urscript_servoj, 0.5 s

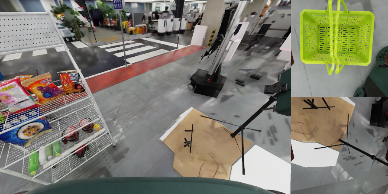R joints 88 72 81 111 -44 37 -48, 400 -483 1164, 50 -27 -83, 73 -39 56, 86. L joints -33 -97 87 -103 16 29 -33, 93 507 500, 28 15 -95, 48 -88 0, 86. Base. Head 0 41. Camera 110 -1 1428, 76 1 -65, 0 -100 -1
servoj([1.5446, 1.2596, 1.4122, 1.9291, -0.7603, 0.6522, -0.8377]) # right
rq_move(0) # right
servoj([-0.5727, -1.6963, 1.5115, -1.7904, 0.2710, 0.4984, -0.5791]) # left
rq_move(0) # left
set_base([0.000, 0.000, 0.0000])
set_head([0.0001, 0.7170])

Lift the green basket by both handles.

servoj([-0.8826, -1.4204, 1.6391, -1.3353, -0.0693, 0.5954, -0.5652]) # left
rq_move(66) # left
set_base([0.000, 0.000, 0.0001])
